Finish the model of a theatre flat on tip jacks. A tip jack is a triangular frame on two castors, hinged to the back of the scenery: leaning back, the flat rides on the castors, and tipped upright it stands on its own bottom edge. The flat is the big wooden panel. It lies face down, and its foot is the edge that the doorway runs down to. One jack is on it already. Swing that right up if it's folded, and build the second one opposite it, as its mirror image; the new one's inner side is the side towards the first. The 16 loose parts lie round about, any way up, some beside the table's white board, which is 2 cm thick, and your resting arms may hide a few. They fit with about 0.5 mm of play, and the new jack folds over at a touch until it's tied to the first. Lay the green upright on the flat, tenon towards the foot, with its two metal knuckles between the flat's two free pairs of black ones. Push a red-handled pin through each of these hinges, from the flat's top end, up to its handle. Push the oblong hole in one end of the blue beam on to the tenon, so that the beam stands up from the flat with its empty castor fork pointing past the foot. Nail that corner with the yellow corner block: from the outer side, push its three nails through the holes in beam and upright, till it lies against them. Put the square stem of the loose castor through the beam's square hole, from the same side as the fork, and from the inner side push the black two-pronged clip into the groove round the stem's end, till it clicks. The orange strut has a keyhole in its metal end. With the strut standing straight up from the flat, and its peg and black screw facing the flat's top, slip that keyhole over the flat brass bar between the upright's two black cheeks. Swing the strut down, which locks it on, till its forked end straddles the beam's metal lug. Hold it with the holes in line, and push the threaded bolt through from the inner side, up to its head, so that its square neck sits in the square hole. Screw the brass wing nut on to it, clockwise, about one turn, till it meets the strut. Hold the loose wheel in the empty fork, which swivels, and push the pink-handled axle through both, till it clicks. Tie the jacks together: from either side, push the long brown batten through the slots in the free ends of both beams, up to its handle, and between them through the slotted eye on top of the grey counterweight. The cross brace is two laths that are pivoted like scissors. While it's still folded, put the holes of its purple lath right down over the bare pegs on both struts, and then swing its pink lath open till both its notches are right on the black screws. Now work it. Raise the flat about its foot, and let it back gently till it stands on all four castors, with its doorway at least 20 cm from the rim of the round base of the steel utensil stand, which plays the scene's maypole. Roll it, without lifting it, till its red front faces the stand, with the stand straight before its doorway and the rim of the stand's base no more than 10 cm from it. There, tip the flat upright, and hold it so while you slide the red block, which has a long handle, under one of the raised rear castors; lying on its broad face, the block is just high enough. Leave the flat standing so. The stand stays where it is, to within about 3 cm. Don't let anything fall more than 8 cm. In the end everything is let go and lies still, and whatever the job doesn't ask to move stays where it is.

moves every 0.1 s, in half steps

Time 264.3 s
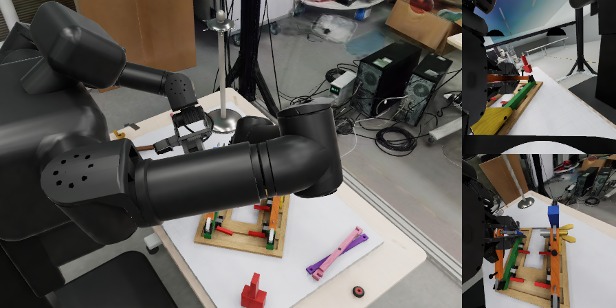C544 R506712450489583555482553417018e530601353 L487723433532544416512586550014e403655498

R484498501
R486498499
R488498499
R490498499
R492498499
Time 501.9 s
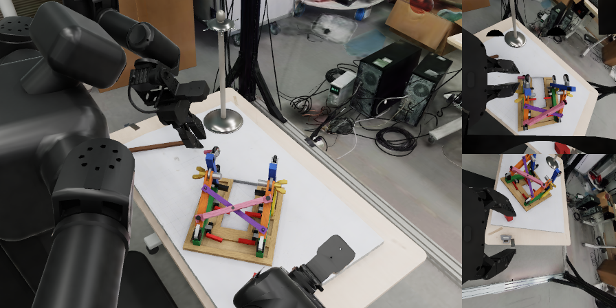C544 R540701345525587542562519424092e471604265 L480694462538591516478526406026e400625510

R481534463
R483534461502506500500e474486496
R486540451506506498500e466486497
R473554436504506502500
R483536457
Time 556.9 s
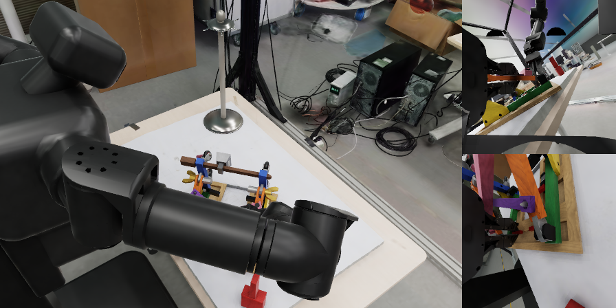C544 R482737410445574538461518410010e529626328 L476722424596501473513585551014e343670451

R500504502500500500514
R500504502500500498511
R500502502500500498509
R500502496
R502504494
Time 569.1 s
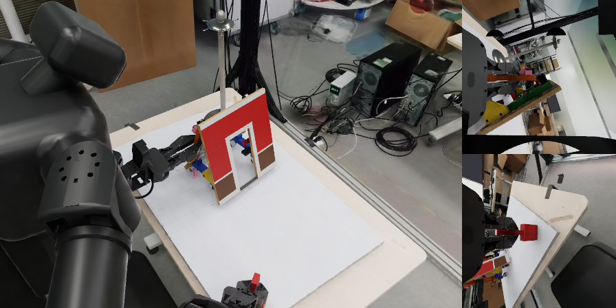C544 R516725368526570566407500537014e469624266 L478703474576499565563529428014e349674453

hold
L498502496500500500516
L498502496500500500516
L500502498500500500513
L500504498500500500506
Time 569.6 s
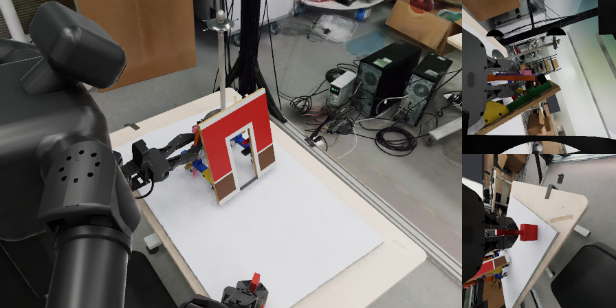C544 R516725368526570566407500537014e469624266 L478702474575499566563528428027e349674453

L500504498
L498504498
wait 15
R498484498 L478500480
R498466498 L455500461500502500500
R504468502 L466502469
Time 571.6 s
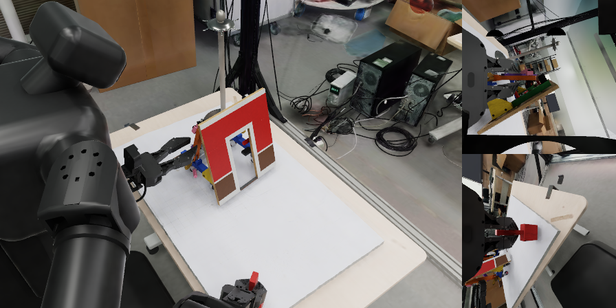C544 R515722368525571566407500536014e469622266 L473703469576499565563529427028e346672453

R504474504493502511490 L479494484506516494500
R500474504486506523490 L479484488511530487500
R511470515486506523490 L477494494513534489500
R513482513484506525490e592490523 L484490499513534489500
R515488513482506525490e607482534 L488486503513534487500
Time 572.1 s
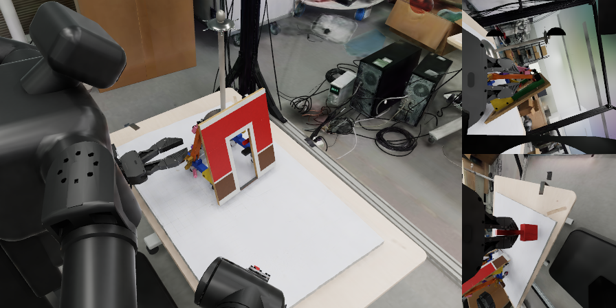C544 R513719368512582555411484543014e479621268 L468700465589487544546529416028e344666464

R513494509480506526490 L488484505513534487500
R509494513480510526490 L490484503515534489500
R509494517480514524490 L492484503517534489500
R504496522479520520490 L496482502519534491507
R498498522479524516490 L498480504521532492507
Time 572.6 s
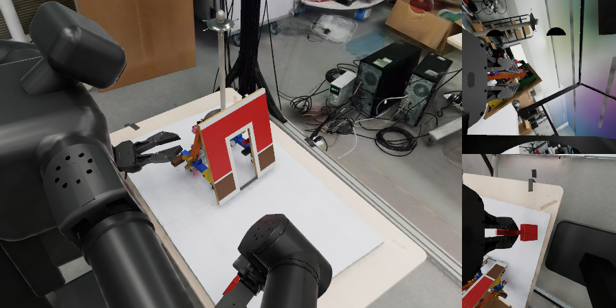C544 R513718371497593538423474558014e503617280 L465696464596473511521537409030e349662476

R488502523479528512490 L498476504521532492508
R484504525479530508490 L498478504521532492505
R476506526480532506490 L498478504521532492506
R474504526480532504490 L500476506521530492505
R472504524480530506490 L502474506526528494506
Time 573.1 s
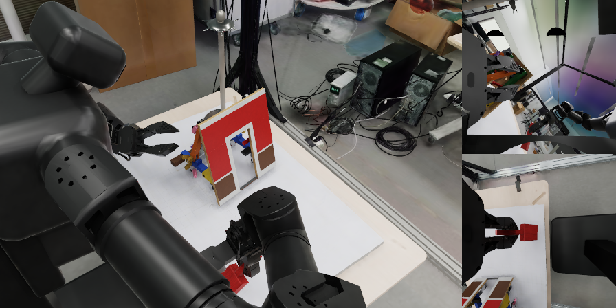C544 R510719378500598518449484584014e515614292 L463690463591468474495554416040e357659486

R472502528482530503490 L506474506528528496505
R474504528482532503490e536510553 L506472506528528496500
R470502528480532504490e535514560 L508470505528528496500e533468542
R475500534482532503490 L508470503530528498500e531464542
R473498536484530503490 L508470503530528498500
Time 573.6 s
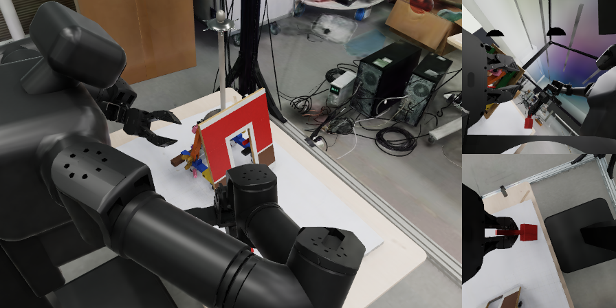C544 R505720384501600500478501598014e524616307 L464684462579478443475574437043e364652495

R478498534484530503490 L508468505530524498500
R476498534484532503490 L513468507530522498500
R481500536488534507490 L514464505532522500500
R481502538493534509490 L516466505534522501500
R489506535497536510490 L516464505534522501500
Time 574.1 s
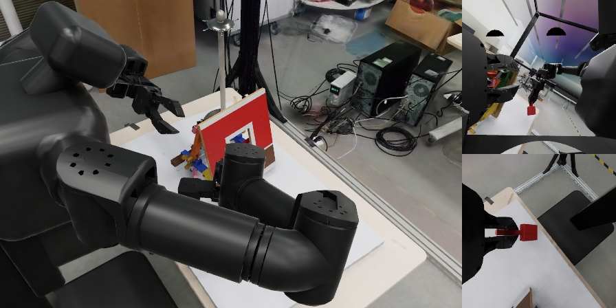C544 R501721390494599488506513599014e530619322 L466678463567497426464586464043e369645501

R487506535503534514490 L516464503532522500500
R492508531509534517490e490530479 L518466505534520501500
R494508527513534519490e485530465 L520466504534518503500
R496510520515534519490 L523464506534516503500
R498510520517530519490 L525466506536514503500
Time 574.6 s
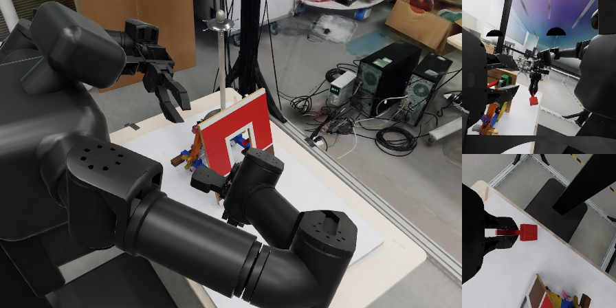C544 R497724397475597502536507593014e527625317 L470671464551527418455590502043e376636506

R499510518519530519490 L527466508537512505500
R503510518519530519490 L527464506537514505500
R501510516519530519490 L531466508537512505500
R503510516519530519490 L535468507535510505500
R501510514520530521490 L537470511535508507500
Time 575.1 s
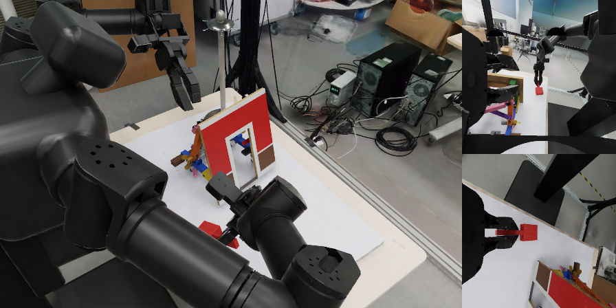C544 R496726402463589525556500583014e523627307 L476666467540555427451581533043e382630509

R503510514519530519490 L539470511537508509500
R503512514517530519490 L543472513537506509500
R503512514517530519490 L545474515537504509500
R503512514519530519490 L552480520537502511500
R503512514519530519490 L556484526537500511500
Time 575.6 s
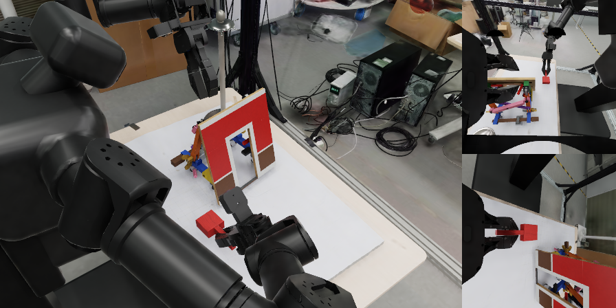C544 R496729407458573554578498563014e518630300 L488662472528583452444555561043e399625510

R502510504509518511490 L563492531533496512500
R502506496500504504490 L563496533529496512500
L546498523521496508500
L538500521514496505500e539468491
R502498504 L532506524512496505500e535468491
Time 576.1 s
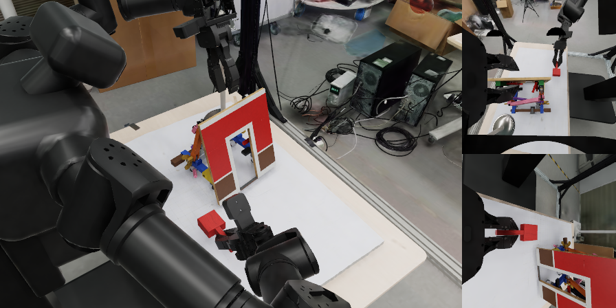C544 R496730407458571557581500559014e517631299 L499663479522593469438538569043e414620508

R502498504 L530506522512496505500
R500498502 L525504516508498503500
R500498502 L521502510506498504500
R502498502 L515500511506498504500e518476495
R502496502 L515498507e512474495
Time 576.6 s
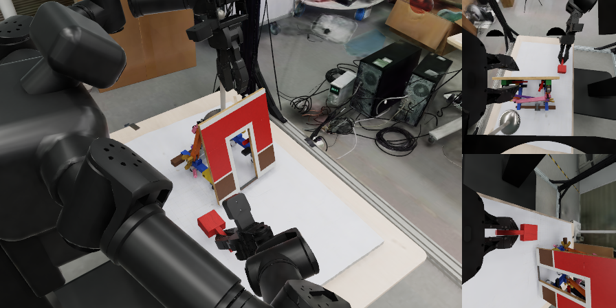C544 R496730407458571557580500559014e517631300 L505665483519596477435529570043e421616505

L513498509504498502500
L513500507504498502500
L511500507
L510498505504498500500
L506498504e506482498
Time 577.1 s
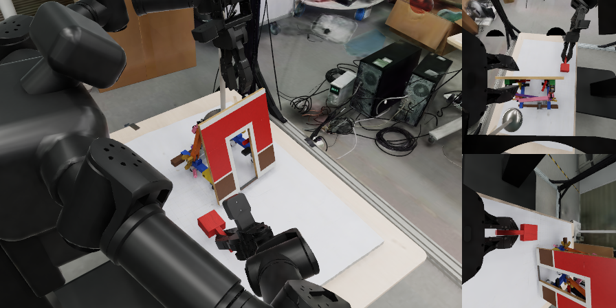C544 R496730407458571557581500559014e517631299 L508666485518596481434526570043e424614504

L504496500e504482498
L502494500
L502494498
L502494498
L502496498
L502496498
L502496498
L502496498
L502496498
L502496500
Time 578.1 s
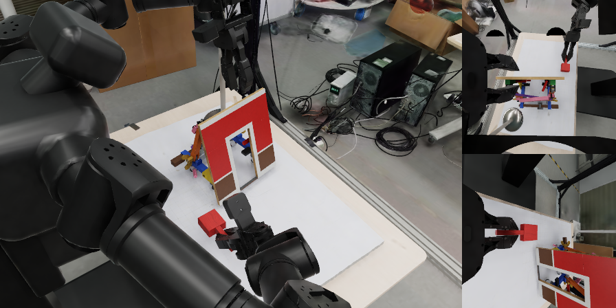C544 R496730407458571557581500559014e517631299 L508666485518597481434526570043e424612504

hold
hold
hold
L504518496500500500490
L508534493500500500490
L502532494500500502492
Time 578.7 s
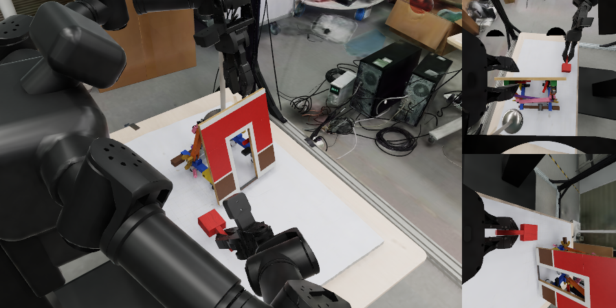C544 R496730407458571557581500559014e517631299 L509669484518596481434526570036e424613504

L502528494
L504528496
L502528494
L502524496
L502516498
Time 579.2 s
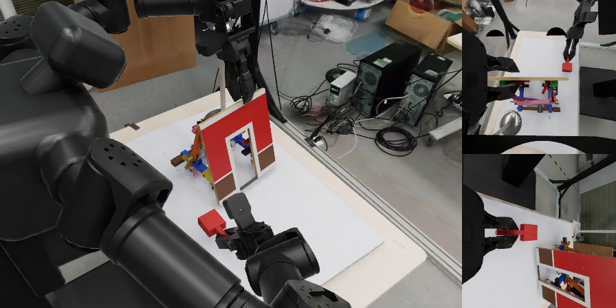C544 R496730407458571557581500559014e517631299 L510674483518597481434526570034e425615503

L500516498
L500516498
L500518498
L502516496
L502514496
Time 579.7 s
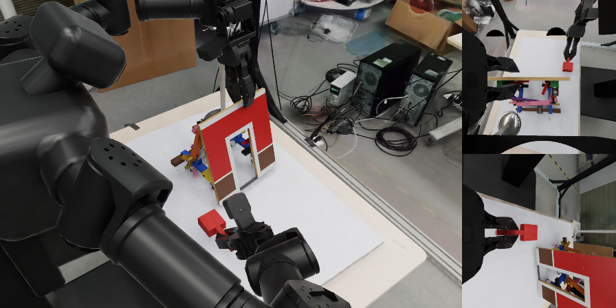C544 R496730407458571557581500559014e517631299 L510677482518597481434526570034e426617503

L500510500500500502466
L498506500500500502466
L498504500500500500475
L498504498500500500490
L498504498500500500490
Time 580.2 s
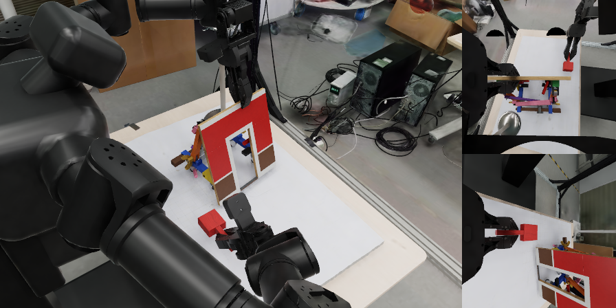C544 R496730407458571557581500559014e517631299 L510677482518597481434526570011e425617503

L500504500500500500490
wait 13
L492502503500496502490
L486502505500494502490
L475502510500488500490
L465502513500484500490
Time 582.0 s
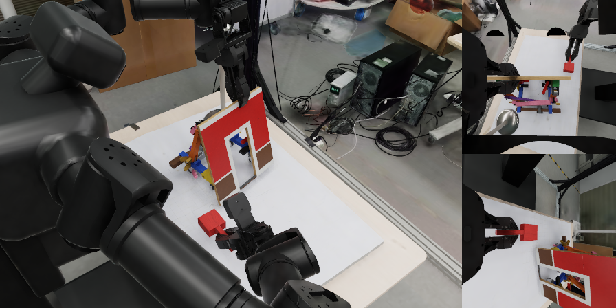C544 R496730407458571557581500559014e517631299 L508677484520596482429526565011e421617505

L459502513500482500490
L457502511500480502490
L459502511500480502490
L459502511500480500490
L457502511500480500490
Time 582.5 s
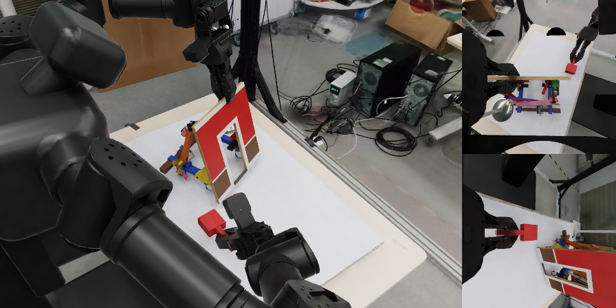C544 R496730407458571557581500559014e517631299 L498677488523596487418527550011e406617510

L459502511500480500490
L461502509500480502490
L461502509500478502490
L459502509500480500490
L459502509500480500490
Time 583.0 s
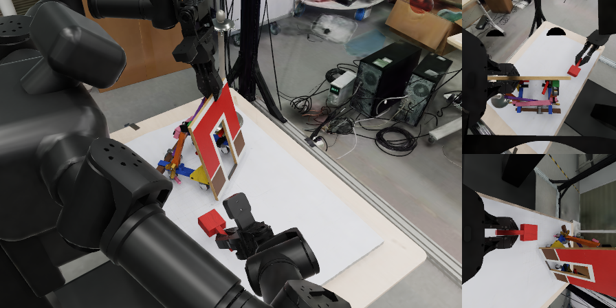C544 R496730407458571557581500559014e517631299 L489677491525596491409527533011e392617511

L463502511500480502490
L463502509500480502490
L463502509500478502490
L463502509500478500490
L464502507500480500490
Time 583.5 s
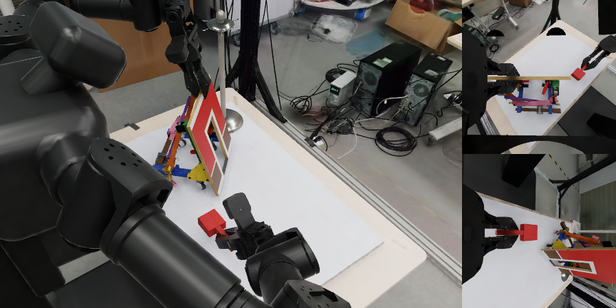C544 R496730407458571557581500559014e517631299 L480677495526596497405527514011e381617511

L464502507500480502490
L466502507500480502490
L467502509500478502490
L467502509500478500490
L468502506500480500490
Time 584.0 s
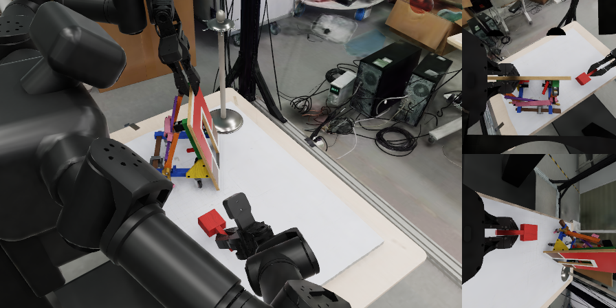C544 R496730407458571557581500559014e517631299 L472677497527596502404527495011e373616509

L470504506500480502490
L470504506498478502490
L468502506498478500490
L470502504498480500490
L472504502498480502490
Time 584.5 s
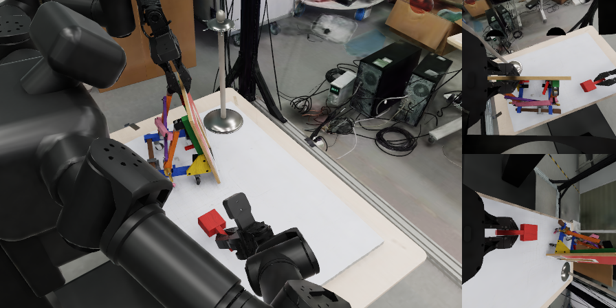C544 R496730407458571557581500559014e517631299 L466677500526596508407527476011e367616507

L474504502498478502490
L474504504498478502490
L474504504498480502490
R496502506 L474504504498480502490
R495504512 L474504504498478502490
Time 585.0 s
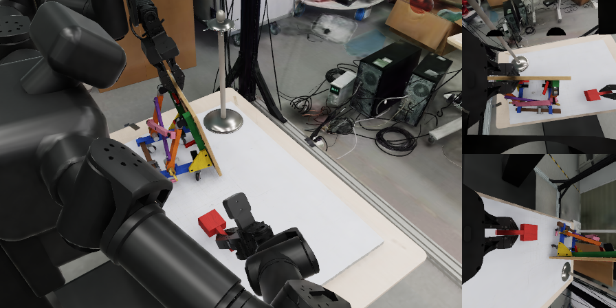C544 R496730408459571557581500559014e517632300 L461677503524596512413527458011e364616506

R490504525 L476504504498478500490
R488506533 L476504504498480500490
R487508539 L478504506498480502490
R485508543 L480504506498478502490
R485508543 L480504506498478502490
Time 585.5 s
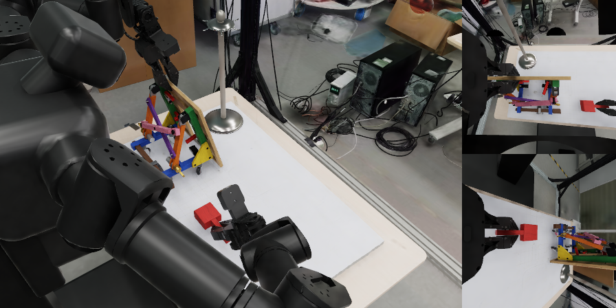C544 R492732416458571557581500559014e519636306 L456677506521596517424527441011e363616506

R485508543 L482504503498480502490
R487508541 L484504503498482502490
R487506537 L486504501498484502490
R490504529 L488504499498488502490
R494504523e497518512 L490504499498490502490
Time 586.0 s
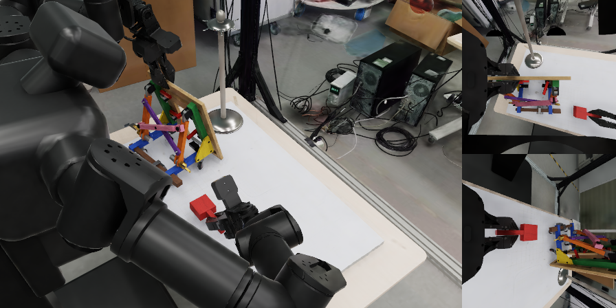C544 R489734424458571557581500559014e521640313 L453677508518596520433527431011e364616507

R495504518e495516508 L492504499498492502490
R495504516 L492504497498492500490
R497502516 L492504497498494500490
R499502514 L494504496498496502490
R497502514 L492504497498494502490
